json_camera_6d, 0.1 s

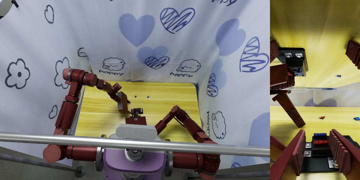R -4 177 1325, -9 -72 69, 100 -7 6, 29. L -50 151 1362, 43 42 80, -11 -85 51, 91. Camera 1270, 2 -50 -86
{"right": {"position": [-0.004, 0.177, 1.325], "rotation": [-0.001, -0.695, -0.719, 0.996, -0.067, 0.064], "gripper": 0.029}, "left": {"position": [-0.050, 0.151, 1.362], "rotation": [-0.896, 0.304, 0.325, -0.105, -0.854, 0.509], "gripper": 0.091}}

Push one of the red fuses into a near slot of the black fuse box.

{"right": {"position": [-0.004, 0.177, 1.325], "rotation": [-0.001, -0.695, -0.719, 0.996, -0.066, 0.063], "gripper": 0.033}, "left": {"position": [-0.050, 0.151, 1.362], "rotation": [-0.896, 0.306, 0.323, -0.107, -0.854, 0.510], "gripper": 0.092}}
